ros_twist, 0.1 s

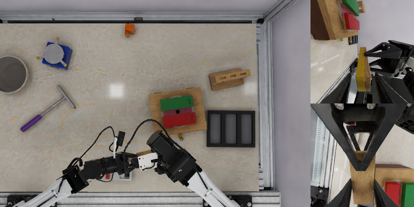R 218 -104 183, -7 36 -93, 98 18 -1, 44. L 206 -49 179, 16 -96 -22, 3 -22 98, 50. Camera 355 -94 1230, 5 -1 -100, 0 -100 1

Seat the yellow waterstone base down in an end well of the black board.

right_twist: {linear: {x: 0.000, y: 0.000, z: 0.000}, angular: {x: 0.00, y: 0.00, z: 0.00}}
right_gripper: {position: 0.000}
left_twist: {linear: {x: 0.000, y: 0.000, z: 0.000}, angular: {x: 0.00, y: 0.00, z: 0.00}}
left_gripper: {position: 0.050}
